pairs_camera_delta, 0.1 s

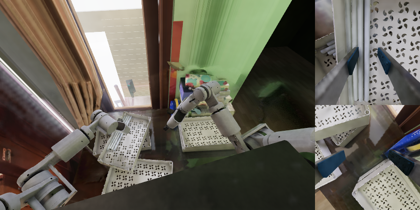R 73 102 802, -30 46 84, 53 -65 54, 94. L -222 168 874, 12 38 92, 96 19 -20, 40. Base. Head -16 52. Camera 853, -3 -65 -76

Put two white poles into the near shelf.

R: position x=+0 y=+0 z=+0 rotation rx=+0.0 ry=-0.1 rz=+0.0 | L: position x=+1 y=+1 z=-1 rotation rx=-0.3 ry=-0.1 rz=+0.0 grip=-1 | base forward=+0 left=+0 turn_left=+0.1 | head pan=+0.0 tilt=-0.1
